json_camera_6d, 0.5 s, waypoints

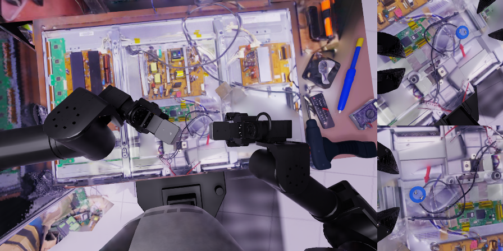R 138 14 691, -21 1 98, -3 -100 1, 59. L -87 1 647, 24 19 95, -51 86 -4, 17. Camera 760, 2 -3 -100
{"right": {"position": [0.138, 0.014, 0.691], "rotation": [-0.976, 0.026, -0.214, -0.028, -1.000, 0.009], "gripper": 0.059}, "left": {"position": [-0.087, 0.001, 0.647], "rotation": [0.822, 0.479, -0.308, -0.515, 0.856, -0.042], "gripper": 0.017}}

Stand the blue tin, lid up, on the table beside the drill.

{"right": {"position": [0.104, 0.002, 0.702], "rotation": [-0.962, 0.013, -0.273, -0.020, -1.000, 0.024], "gripper": 0.058}, "left": {"position": [-0.170, 0.005, 0.624], "rotation": [0.869, 0.364, -0.334, -0.396, 0.918, -0.030], "gripper": 0.018}}
